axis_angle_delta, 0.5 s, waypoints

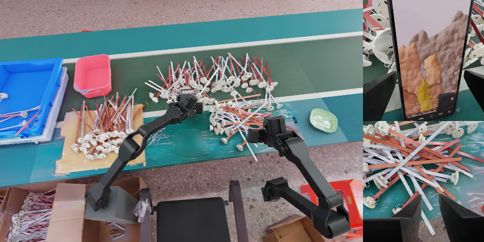R 245 -379 156, 60 -8 -79, -14 -99 -1, 22. L 500 -38 57, 75 -21 -63, -15 -98 15, 86. Camera -140 21 976, 50 -1 -87, -4 -100 -1

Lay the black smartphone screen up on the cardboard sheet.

right position: 0.0 0.0 0.0; rotation: -0.35 0.59 -0.73 0.1; gripper: 2.2
left position: 0.2 0.0 -0.2; rotation: 0.63 0.39 -0.68 0.2; gripper: 4.6
